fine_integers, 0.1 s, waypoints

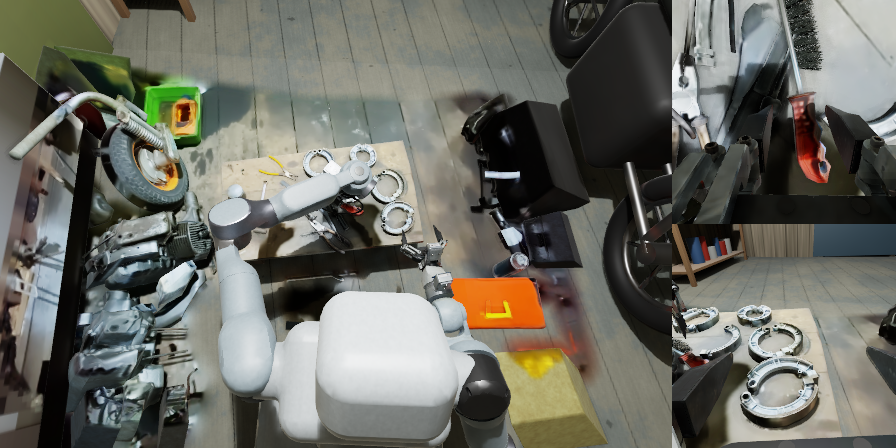R 422 -199 163, 96 16 -24, 17 -99 1, 101. L 550 60 67, 19 15 -97, 81 -58 7, 42. Camera 39 56 1208, 34 1 -94, 4 -100 0
42187,-19945,16293,-23931,-2086,-18656,10140,55041,6050,6678,-27231,-14210,-3760,4226

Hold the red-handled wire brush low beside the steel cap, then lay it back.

42187,-19945,16293,-23931,-2086,-18656,10140,54027,3390,6438,-26952,-14645,-3669,4270
